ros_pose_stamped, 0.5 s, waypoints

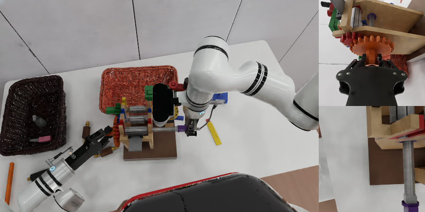R 326 -98 170, 1 0 -100, 98 -18 1, 12. L 362 142 167, 56 -82 -9, -12 2 -99, 25. Camera 112 38 792, 44 -10 -89, -21 -98 0
right_pose: {position: {x: 0.3259, y: -0.0978, z: 0.1696}, orientation: {x: 0.767, y: 0.642, z: 0.001, w: 0.003}}
right_gripper: {position: 0.0120}
left_pose: {position: {x: 0.3620, y: 0.1425, z: 0.1671}, orientation: {x: -0.248, y: 0.695, z: -0.653, w: 0.172}}
left_gripper: {position: 0.0250}

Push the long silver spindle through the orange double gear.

right_pose: {position: {x: 0.3306, y: -0.0707, z: 0.1689}, orientation: {x: 0.766, y: 0.643, z: 0.001, w: 0.005}}
right_gripper: {position: 0.0066}
left_gripper: {position: 0.0206}
